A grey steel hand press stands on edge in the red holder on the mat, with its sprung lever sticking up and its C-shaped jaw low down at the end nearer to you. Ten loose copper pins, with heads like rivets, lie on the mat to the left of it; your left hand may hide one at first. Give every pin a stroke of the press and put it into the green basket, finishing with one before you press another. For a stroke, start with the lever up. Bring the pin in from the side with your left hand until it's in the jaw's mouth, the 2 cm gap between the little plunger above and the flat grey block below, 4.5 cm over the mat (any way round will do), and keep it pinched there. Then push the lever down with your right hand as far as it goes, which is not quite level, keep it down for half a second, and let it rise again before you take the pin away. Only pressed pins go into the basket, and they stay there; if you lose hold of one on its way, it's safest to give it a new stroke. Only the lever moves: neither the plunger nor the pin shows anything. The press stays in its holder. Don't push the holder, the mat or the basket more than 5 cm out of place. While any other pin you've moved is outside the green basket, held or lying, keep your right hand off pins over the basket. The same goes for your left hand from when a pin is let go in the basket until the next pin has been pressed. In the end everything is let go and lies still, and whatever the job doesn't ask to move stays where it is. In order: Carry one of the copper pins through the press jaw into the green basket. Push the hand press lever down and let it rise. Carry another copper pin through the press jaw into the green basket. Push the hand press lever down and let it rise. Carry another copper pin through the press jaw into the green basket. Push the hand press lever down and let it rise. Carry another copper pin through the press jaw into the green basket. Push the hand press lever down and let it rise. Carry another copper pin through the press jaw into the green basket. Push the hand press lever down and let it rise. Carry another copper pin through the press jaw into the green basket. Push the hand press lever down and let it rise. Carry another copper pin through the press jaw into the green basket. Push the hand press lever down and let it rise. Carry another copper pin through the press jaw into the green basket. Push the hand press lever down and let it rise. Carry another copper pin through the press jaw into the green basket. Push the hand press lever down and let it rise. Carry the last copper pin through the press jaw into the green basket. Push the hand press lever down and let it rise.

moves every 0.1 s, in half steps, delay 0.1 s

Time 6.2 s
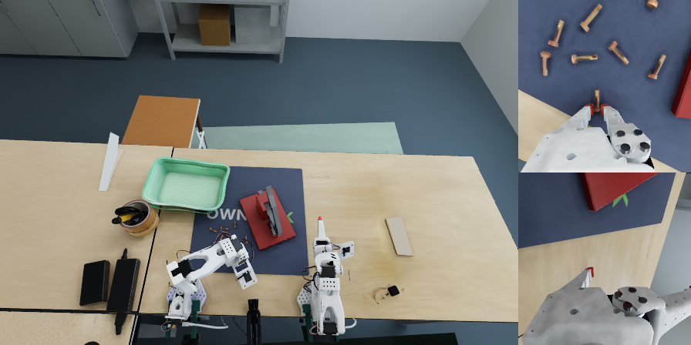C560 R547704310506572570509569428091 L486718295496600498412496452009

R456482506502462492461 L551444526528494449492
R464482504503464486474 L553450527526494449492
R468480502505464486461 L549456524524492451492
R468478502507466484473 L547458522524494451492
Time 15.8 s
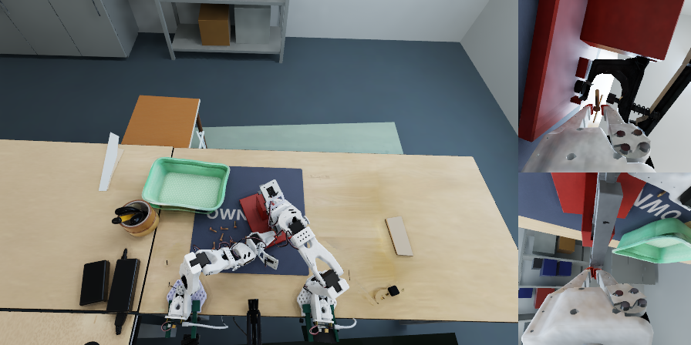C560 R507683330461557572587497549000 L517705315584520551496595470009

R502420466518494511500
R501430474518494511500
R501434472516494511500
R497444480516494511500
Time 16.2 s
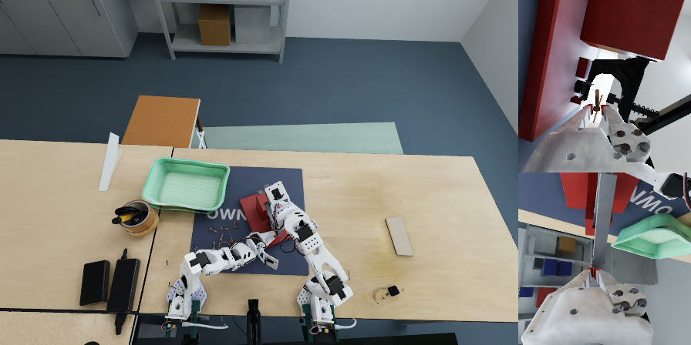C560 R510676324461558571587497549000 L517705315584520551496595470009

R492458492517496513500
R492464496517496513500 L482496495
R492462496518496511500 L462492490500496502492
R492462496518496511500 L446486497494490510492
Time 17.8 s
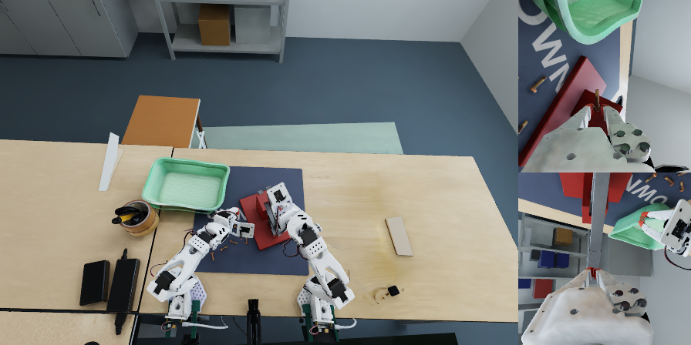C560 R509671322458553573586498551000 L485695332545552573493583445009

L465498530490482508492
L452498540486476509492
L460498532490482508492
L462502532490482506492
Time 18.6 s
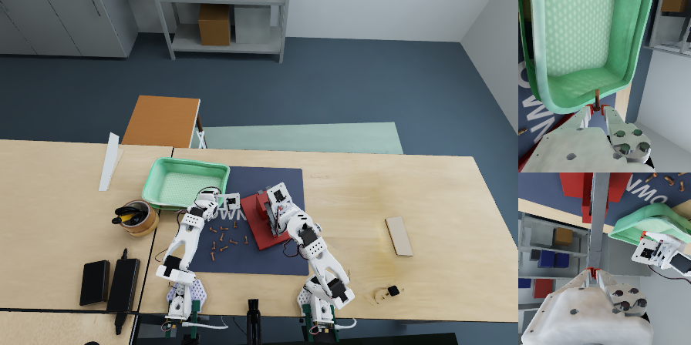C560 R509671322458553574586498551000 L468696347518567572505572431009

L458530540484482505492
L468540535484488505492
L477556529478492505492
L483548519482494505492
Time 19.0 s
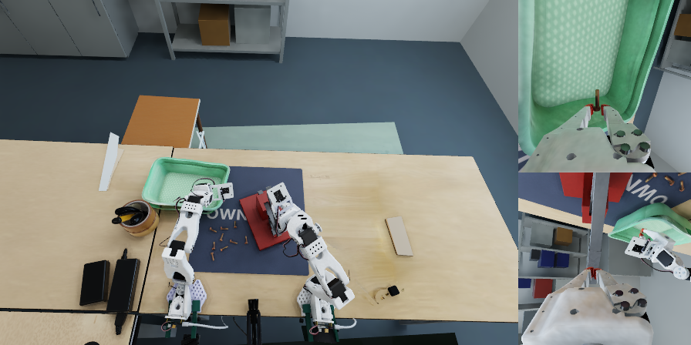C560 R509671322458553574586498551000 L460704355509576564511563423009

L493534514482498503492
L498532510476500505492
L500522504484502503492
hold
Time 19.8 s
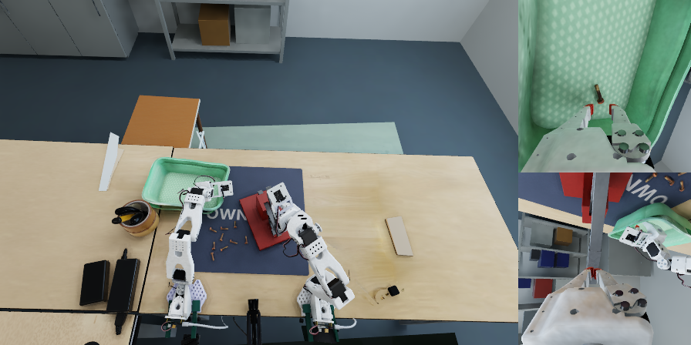C560 R509671322458553574586498551000 L459713357505585552511551415019

hold
hold
hold
L498476496
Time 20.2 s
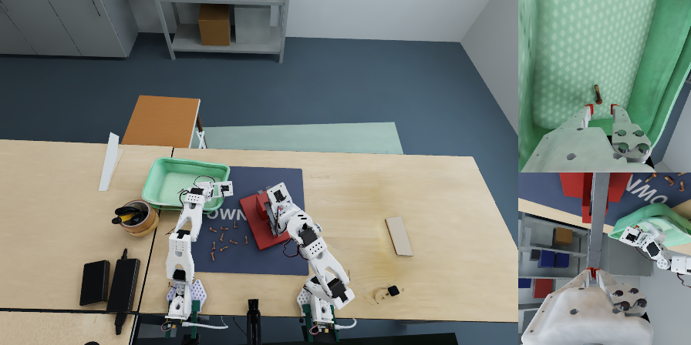C560 R509671322458553574586498551000 L459713357505586551511551414020

L498456492
L500454494
L500462494
L500468494
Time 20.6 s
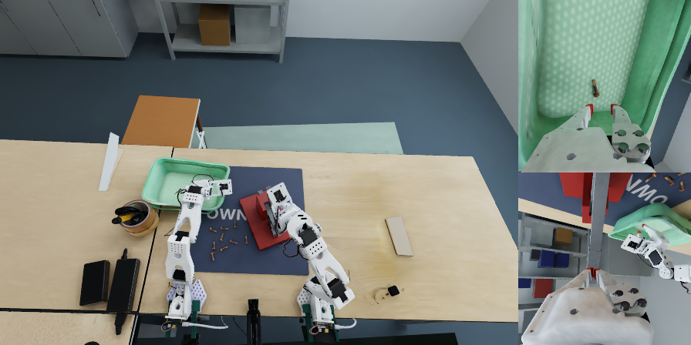C560 R509671322458553574586498551000 L458707355505586550511550414020

L500470494
L500476494
L500478496
L500480496
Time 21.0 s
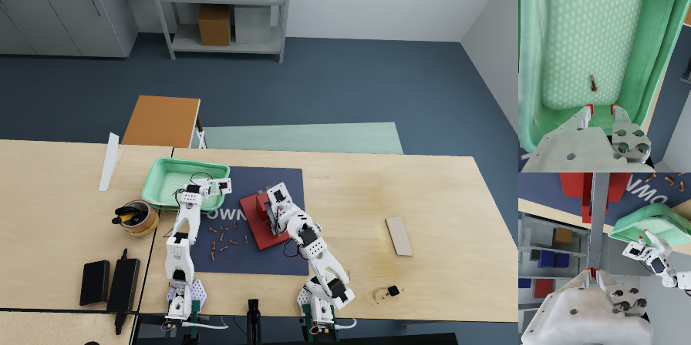C560 R509671322458553574586498551000 L458703354505586550511550414020

L500480496
L500480496
L500484498
L500490500
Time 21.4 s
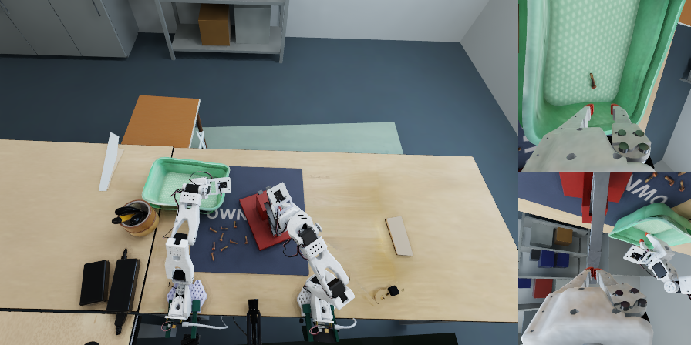C560 R509671322458553574586498551000 L458700353505586550511550414020

L500492500
L500494500
L500494500
L500494500
L500494500
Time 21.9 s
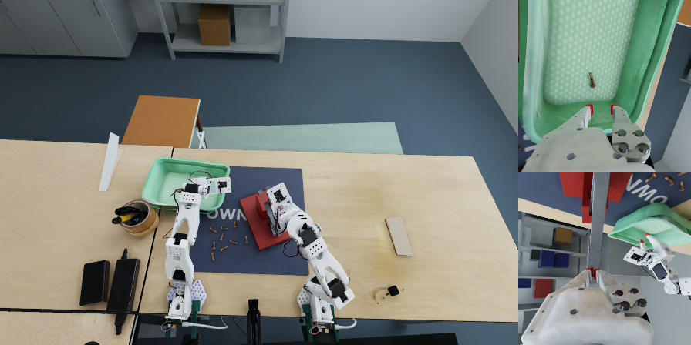C560 R509671322458553574586498551000 L458700353505586551511550414020

hold
hold
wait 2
L521498481502508500500
L542498460504518498500
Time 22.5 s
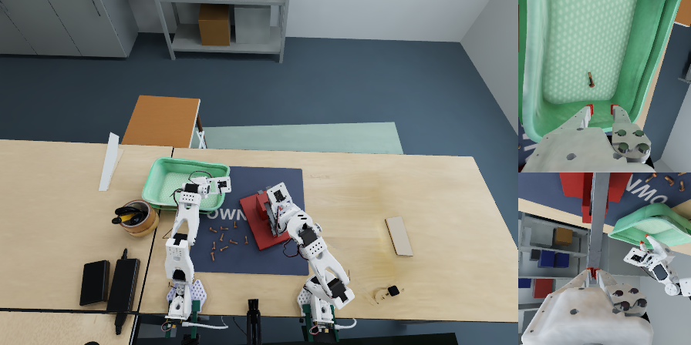C560 R509671322458553574586498551000 L458699353505586551511551414020

L549504446496526504500
L547508440488532509500
L530506459490522506500
L532508459492524506500
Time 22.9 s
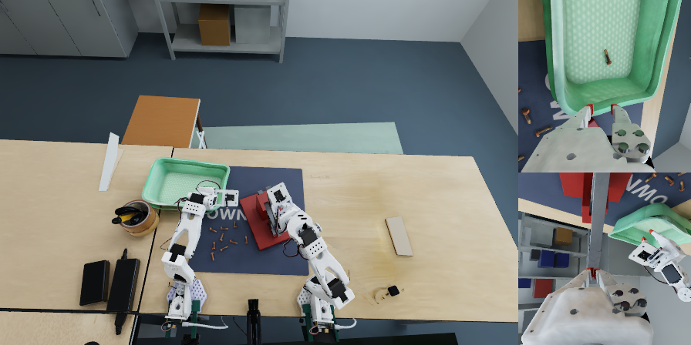C560 R509671322458553574586498551000 L466698343511587549495550413020

L539508448492532510500
L545508442490538510500
L541510446489538512500
L538512450491538512500
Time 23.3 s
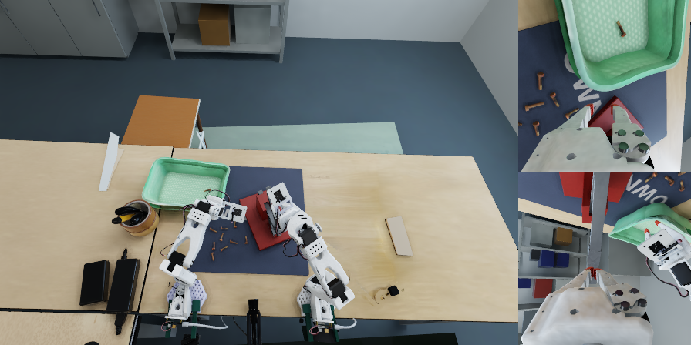C560 R509671322458553574586498551000 L474699334516590541472544415020

L536514452492538510500
L532516457489536512500
L530518461489536514500
L528520465489536514500
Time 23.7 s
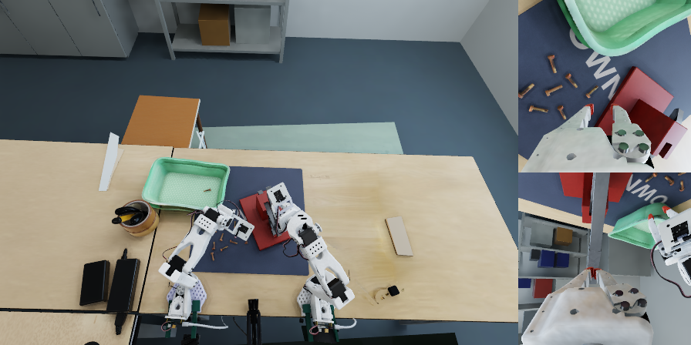C560 R509671322458553574586498551000 L481700325519593531447536424020

L526520467491538516500
L523524471489536516500
L521526473489536516500
L519526475489536518500
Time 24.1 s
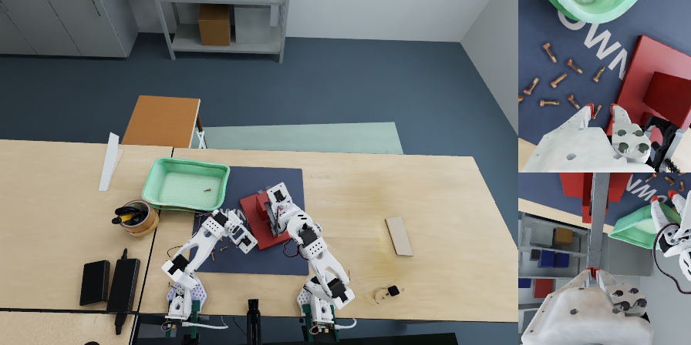C560 R509671322458553574586498551000 L486704319517596521425526439020

L519528475489536516500
L517528477489534516500
L515528479487534517500
L513526481487534517500
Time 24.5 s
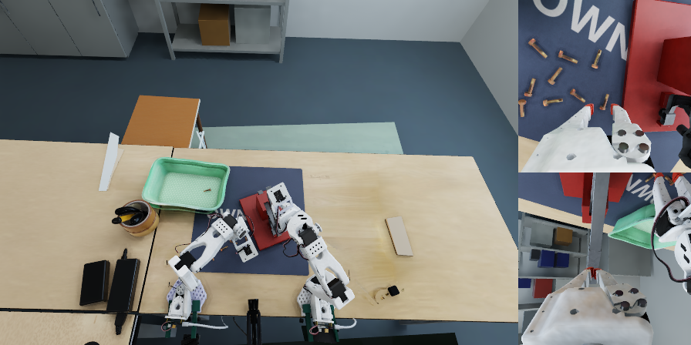C560 R509671322458553574586498551000 L490708314510599511410514459020

L513526483487534515500
L511528484487532515500
L511528484487532515500
L507518488492520510500
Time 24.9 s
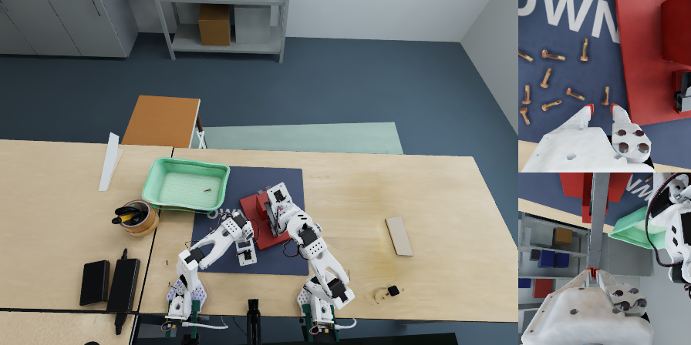C560 R509671322458553574586498551000 L492713311502600502402502481020

L504518494496508504500
L502522496498504504500
L502524496498506504500
L500520496498504504500
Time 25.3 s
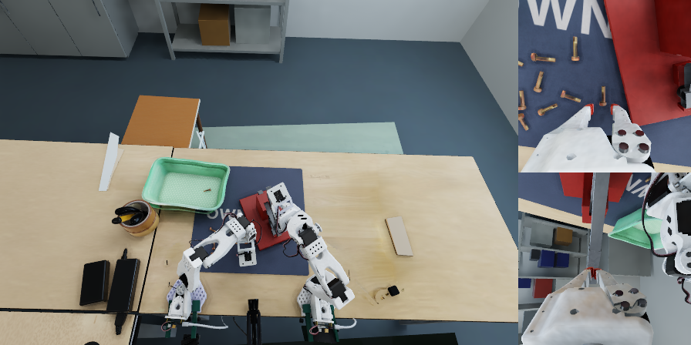C560 R509671322458553574586498551000 L493715311500600500401500487020

L500520494
L500522496
L498522496
L498520494
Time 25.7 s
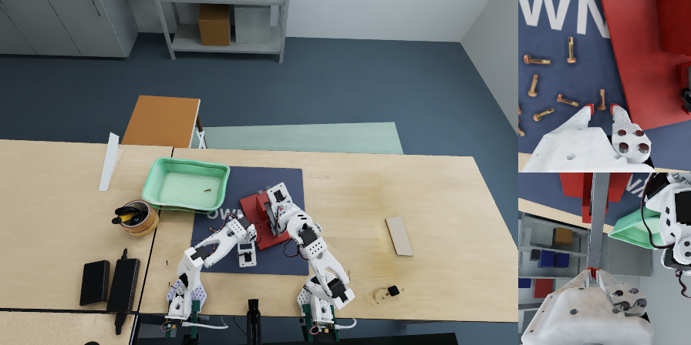C560 R509671322458553574586498551000 L493717311500600500401500488020

L498514496
L498510496
L498510496
L500510496
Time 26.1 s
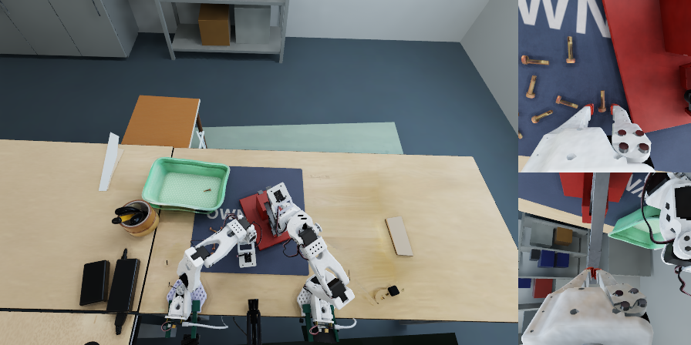C560 R509671322458553574586498551000 L493718311500600500401500489020

L498508496
L498508496
L500508496
L500506496
L498506498498500502481
L498504498498500502481
L494502498498500504489
L496502498498500502492
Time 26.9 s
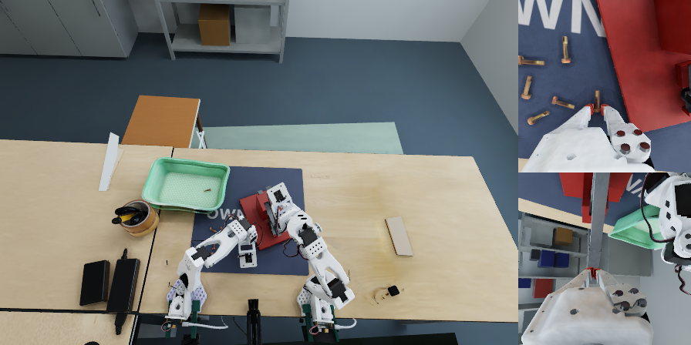C560 R509671322458553574586498551000 L494719311501600501401501490009

L496502498498500502492
L496502498498500502492
L496502498
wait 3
L500486500504496496492
L502470500508492490492
L510454500517488479492
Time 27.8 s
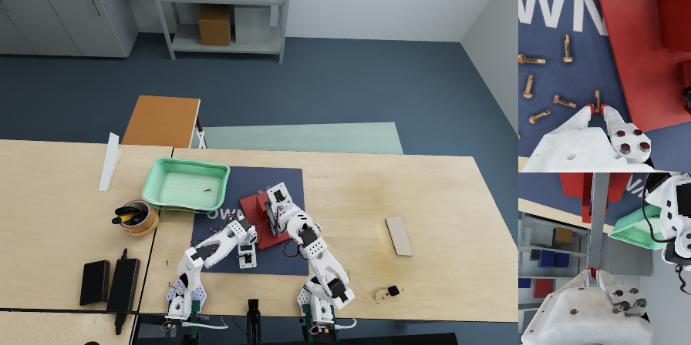C560 R509671322458553574586498551000 L493719310499600500401499490009

L524440507526486465492
L535440512530488457492
L540450510528490457492
L540456508526490457492
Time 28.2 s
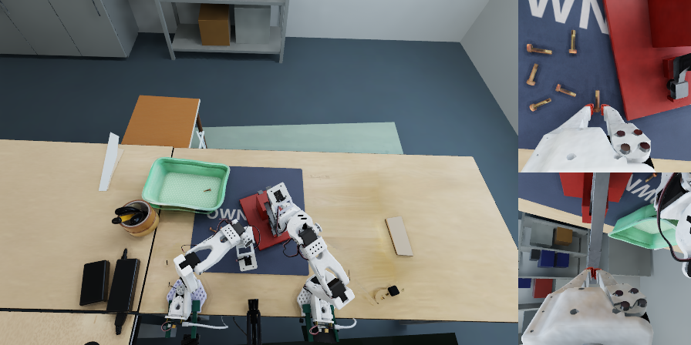C560 R509671322458553574586498551000 L495713309513599510403515482009

L542460506524490455492
L540464506522490455492
L538464506520490455492
L536464508520490453492
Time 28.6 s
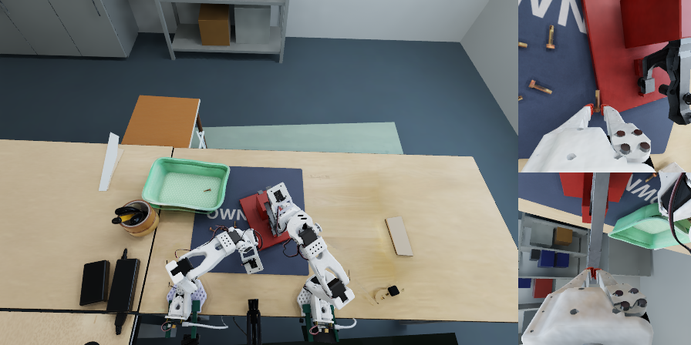C560 R509671322458553574586498551000 L501710309531593522409535479009

L534466510518490453492
L532468510516488453492
L532466510516490453492
L527470511514490455492
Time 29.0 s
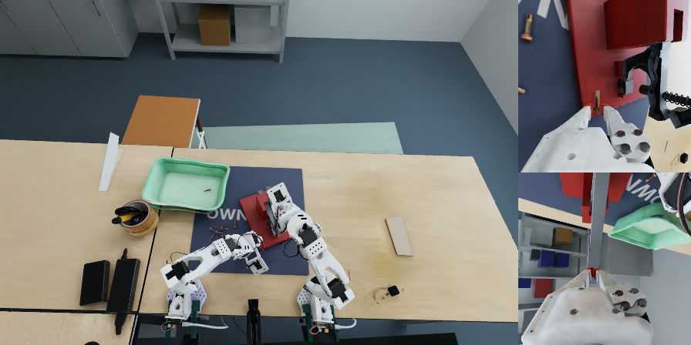C560 R509671322458553574586498551000 L506709310552578534424561477009

L527472511512490453492
L527472511512490453492
L526474509510492454492
L524478509510492454492
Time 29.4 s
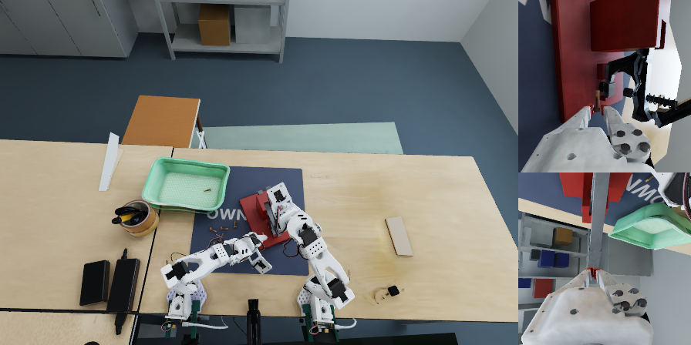C560 R509671322458553574586498551000 L510708312568559543445580477009

L525478511510494454492
L525476511508494458492
L523474511508496462492
L522472509508498464492
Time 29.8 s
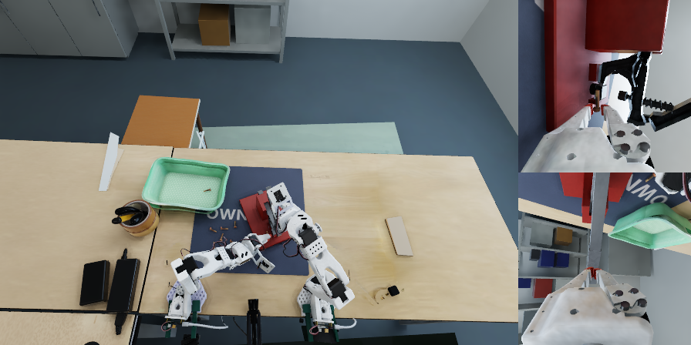C560 R509671322458553574586498551000 L513708314578540548466592478009

L522472509508498466492
L524472509506498468492
L524470509508500468492
L518468509507500476492
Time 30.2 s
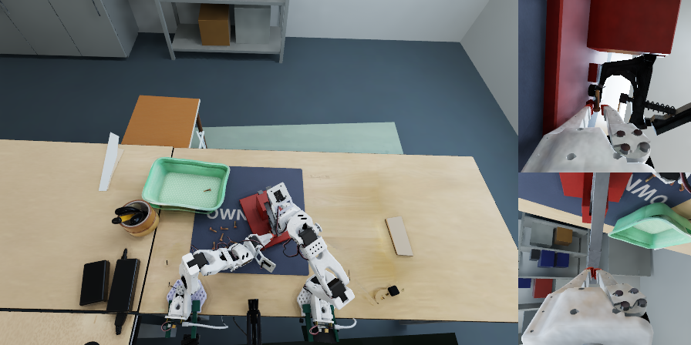C560 R509671322458553574586498551000 L515709314582529550480595478009

L516468507507500484492
L514466505507500484492
L514464505507500484492
L514466507507500484492
L514466507507500484492
L512470505505500486492
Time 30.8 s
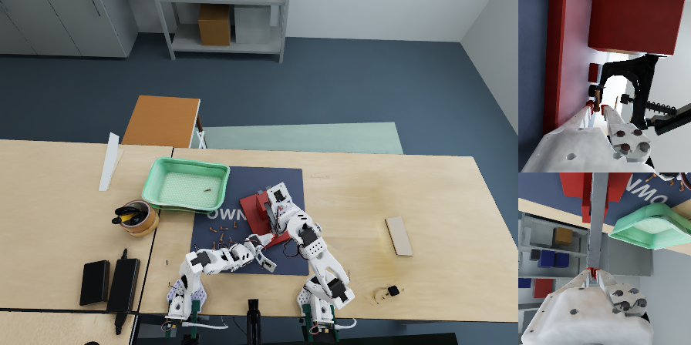C560 R509671322458553574586498551000 L515709315582527550482596478009

L510474504505500488492
L510478502504500490492
L508480502504500492492
L506484502504500494492
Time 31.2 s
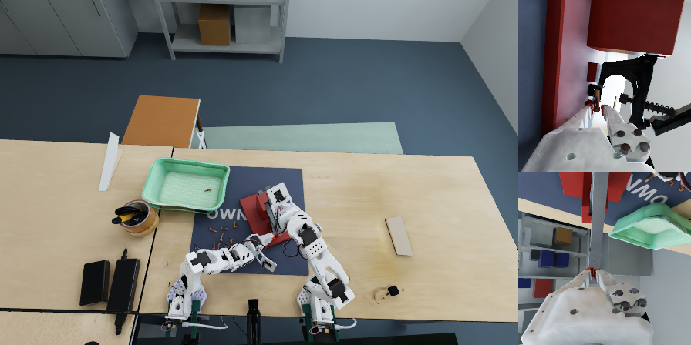C560 R509671322458553574586498551000 L516709315582526550483596478009

L504488502504500494492
L504490502
L502492502
L490518496496500510492
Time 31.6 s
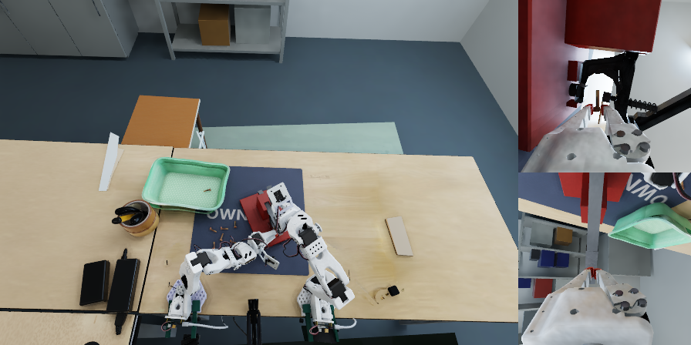C560 R509671322458553574586498551000 L518704316584518551490598482009

L492516498496500508492
L494512498496500506492
L494512498
L496510500
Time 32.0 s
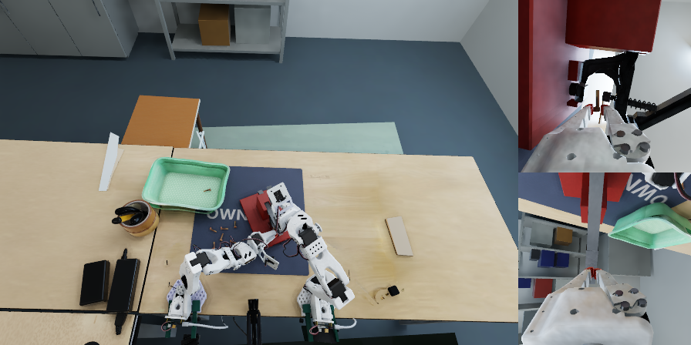C560 R509671322458553574586498551000 L518704315584518551490598482009

L496508500
L498508498
L498506500
hold
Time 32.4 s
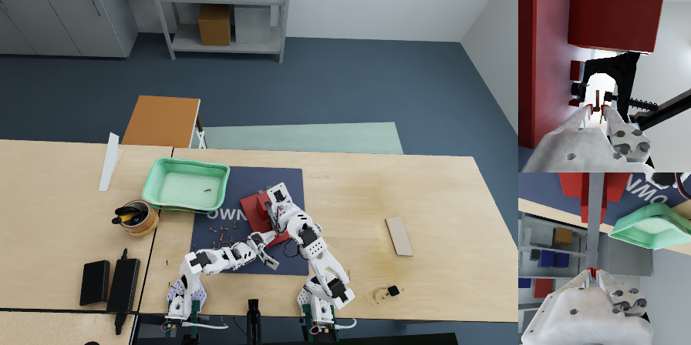C560 R509671322458553574586498551000 L518704315584519551489598481009

hold
hold
L492500494
L484498489
L488496491
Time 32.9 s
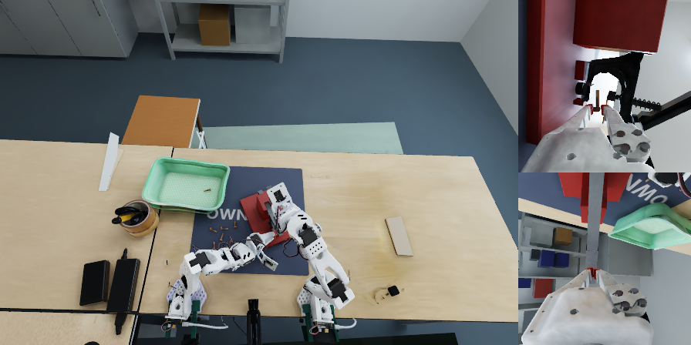C560 R509671322458553574586498551000 L516705315584522551487597480009

L494496492498502504492
L494500490496502510492
L495500486494504510492
L497500486494504510492
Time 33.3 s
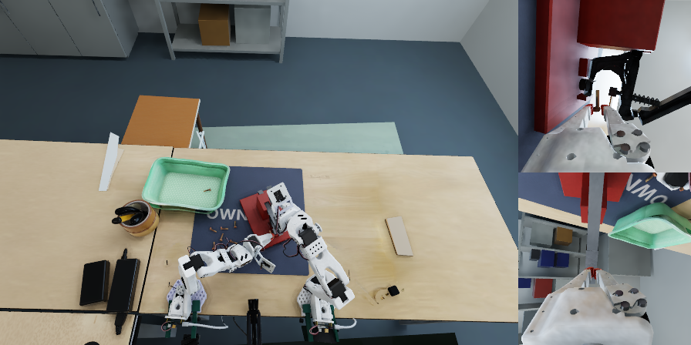C560 R509671322458553574586498551000 L515705313583526549483596478009

L499496484495506512492
L501496486496506510492
L500496492498504504492
L502496496
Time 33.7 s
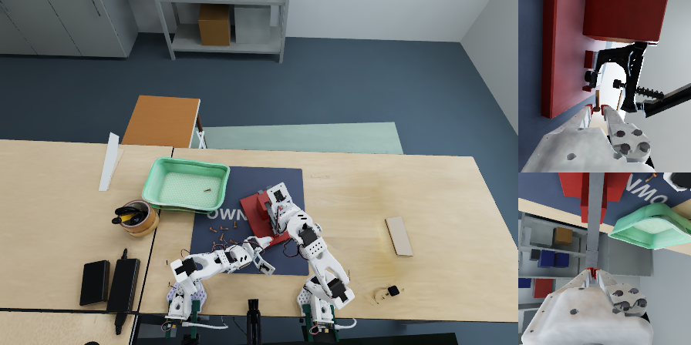C560 R509671322458553574586498551000 L514705310582534546475593474009

hold
hold
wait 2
L501498512504496494492
L503496522506494490492
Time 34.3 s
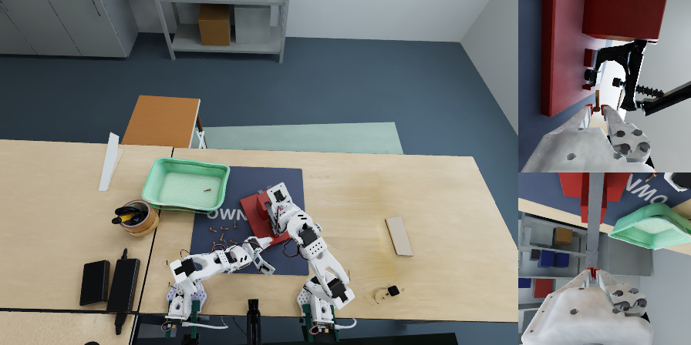C560 R509671322458553574586498551000 L514705310582534546476594475009

L503502520504494492492
L505502518504496492492
L507502516504496492492
L507502516504496494492
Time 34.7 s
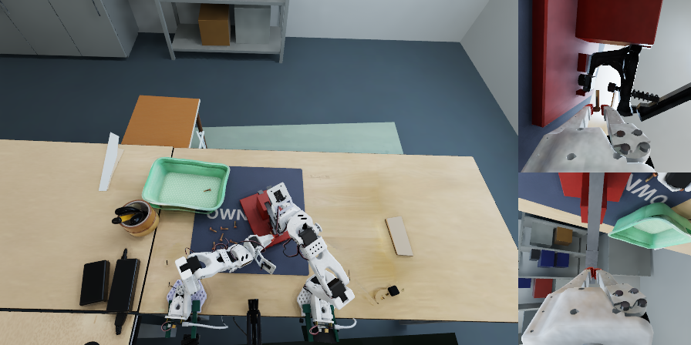C560 R509671322458553574586498551000 L516705312583527548482596477009

L509502516504498494492
L511502515504498492492
L511504513504498492492
L506504508
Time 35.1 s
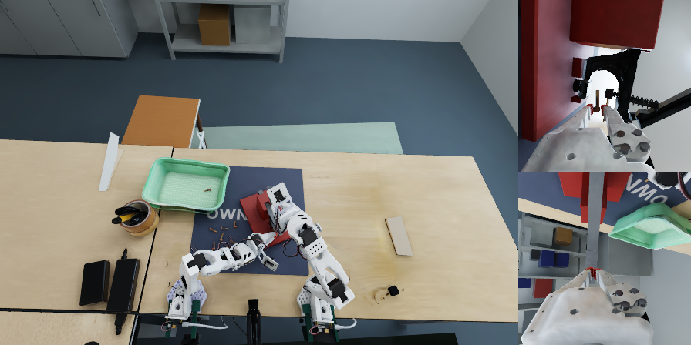C560 R509671322458553574586498551000 L518705315584522550486597480009

L502502506
L500500504
L500502504
L500502504
L500502504
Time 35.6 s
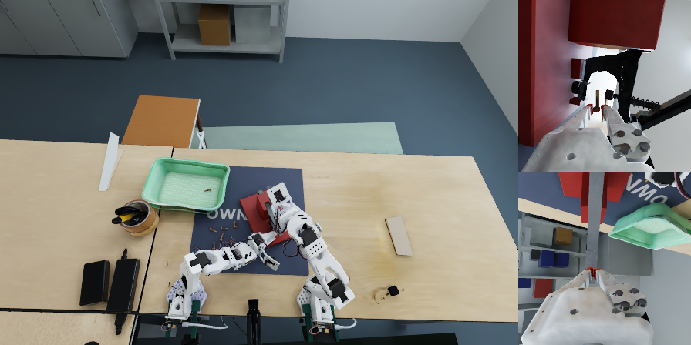C560 R509671322458553574586498551000 L518705315584521550487597481009

hold
hold
hold
hold
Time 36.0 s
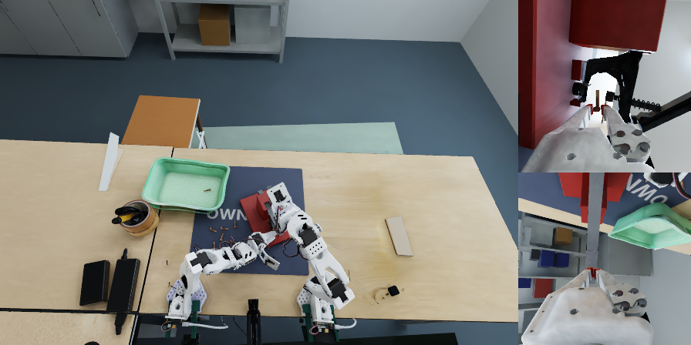C560 R509671322458553574586498551000 L518705315584521550488597481009

hold
R499512514500504500500
R499524528500506500500
R492542538
R488554539494504498500
R490552532492504498500
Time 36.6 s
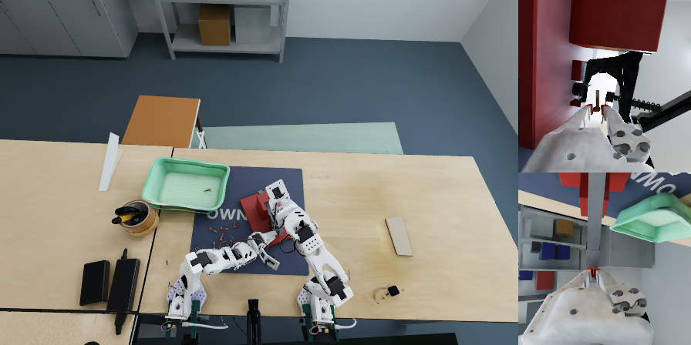C560 R507672327456546577586498550000 L518705315584521551488597481009

R495556522490502494500
R497554514492502494500
R500552510490502494500
R502546508490502494500
